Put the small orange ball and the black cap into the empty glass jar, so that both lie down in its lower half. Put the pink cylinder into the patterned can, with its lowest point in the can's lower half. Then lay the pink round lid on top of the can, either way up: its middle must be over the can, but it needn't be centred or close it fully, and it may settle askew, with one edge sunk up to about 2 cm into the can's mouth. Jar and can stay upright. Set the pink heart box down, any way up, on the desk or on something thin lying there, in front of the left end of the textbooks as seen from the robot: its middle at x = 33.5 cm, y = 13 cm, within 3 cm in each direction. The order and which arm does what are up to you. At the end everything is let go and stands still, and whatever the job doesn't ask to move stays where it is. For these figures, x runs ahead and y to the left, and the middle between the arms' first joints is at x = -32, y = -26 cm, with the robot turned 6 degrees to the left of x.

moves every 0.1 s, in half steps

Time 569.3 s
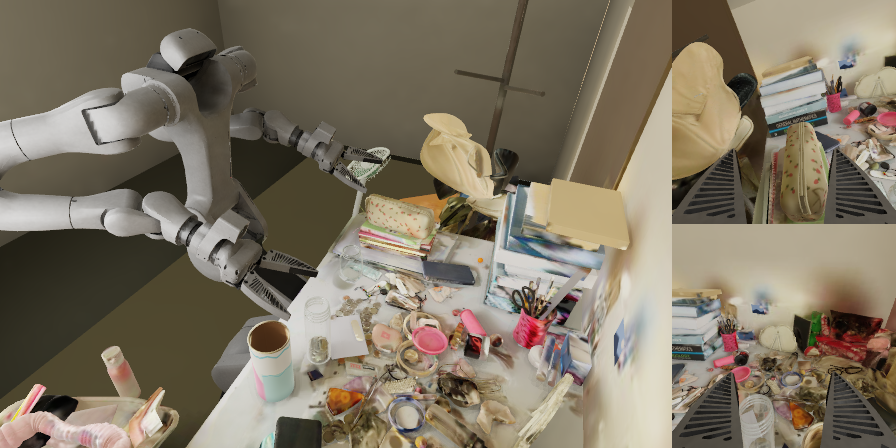C535 R485648397587533464463497407119e325600416 L528647521590532469459532415119e367616560

L505502496e505506502
L515506484496502499500e517526507
L533514467490502497500e536550512
L552518449486504497500e560572519
L567522433483506495500e582590521
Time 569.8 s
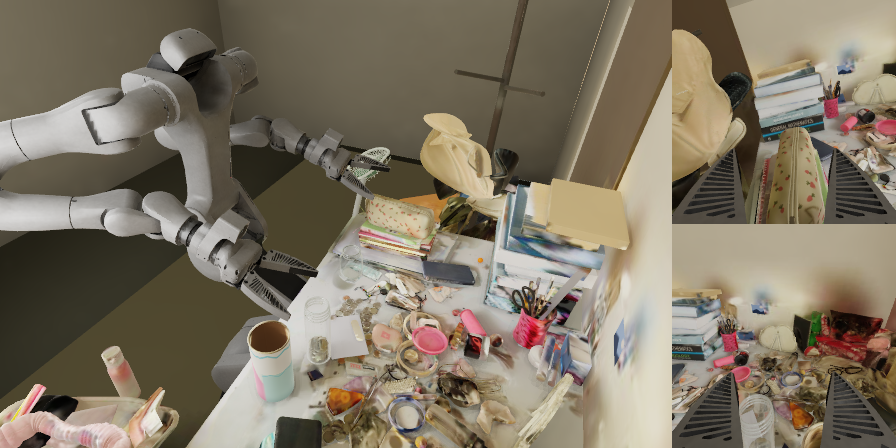C535 R485648397587533464463497407119e325600416 L535651514589529465458526413119e376626563

L584518427485506495500e606598521
L596516425490506495500e625596521
L609508425492506495500e643590519
L616500433495506493500e652576515
L621492446500504494500e655560512
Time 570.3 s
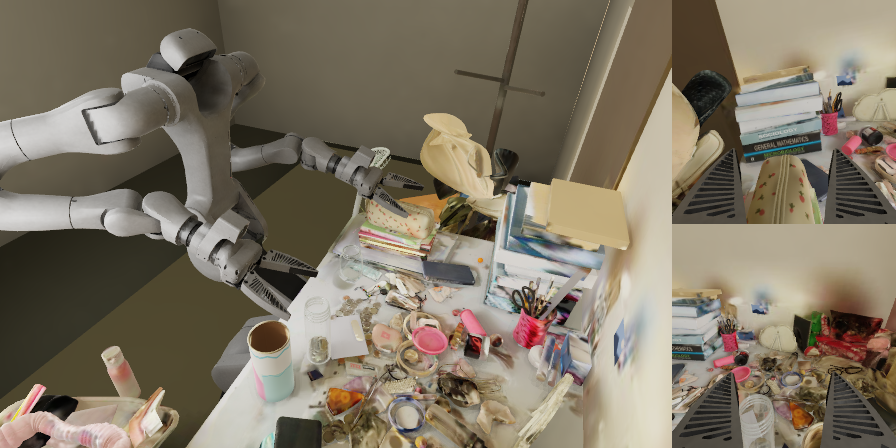C535 R485648397587533464463497407119e325600416 L560655498588523460455521413119e406646567

L622484460502502495500e652542509
L614478474504500494500e640526505
L601474485506500494500e618512504
L578476491505498496500e591504503
L548480498e556500501
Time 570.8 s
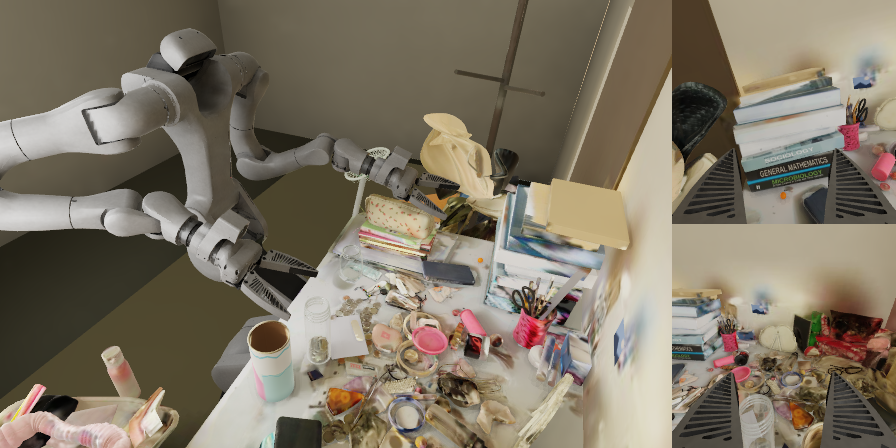C535 R485648397587533464463497407119e325600416 L583652494589522461456525414119e434651569

L520490497e523500500
L506498498
hold
hold
hold
L511506494512510504460
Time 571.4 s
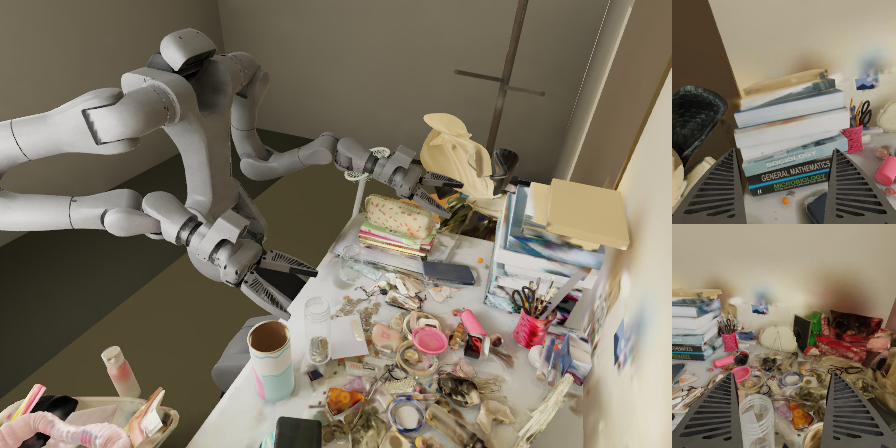C535 R485648397587533464463497407119e325600416 L584652493589523460455526415109e439650569

L519514489525518510460
L526512497532520512460
L529508502534518511460
L527508505533516509464
L527508505533516509488
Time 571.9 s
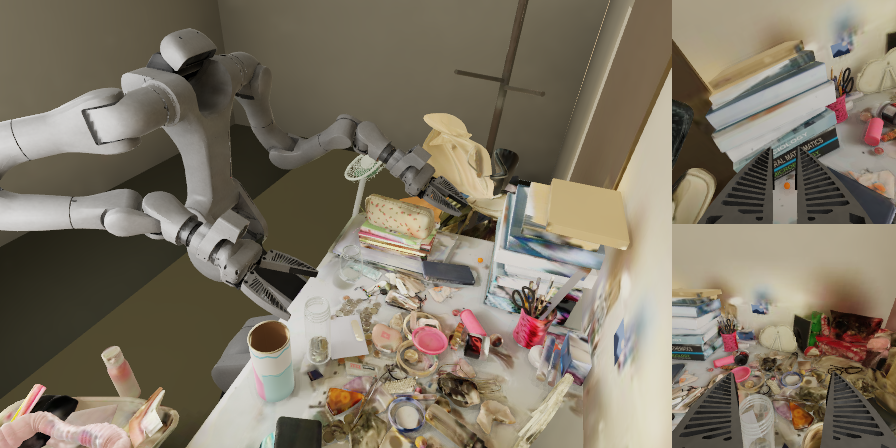C535 R485648397587533464463497407119e325600416 L588657490577544454438540433029e462641578

L525512506535516509500
L528512507535516509500
L529512509535516509500
L531510510534516507500
L534508511534514505500
